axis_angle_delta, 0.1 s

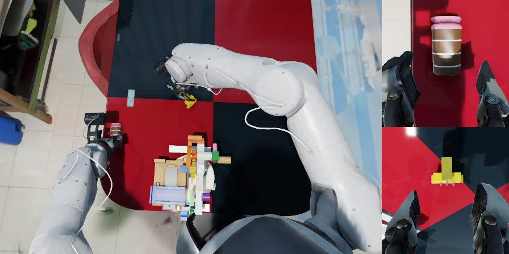R 541 -238 94, 5 1 -100, 11 -99 0, 60. L 583 96 71, 40 -30 -86, -61 -79 0, 68. Camera 253 -33 994, 17 -14 -97, -64 -77 0

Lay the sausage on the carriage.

right position: 0.0 0.0 0.0; gripper: 6.0
left position: 0.0 -0.1 -2.1; rotation: 0.26 0.90 -0.34 0.1; gripper: 6.8
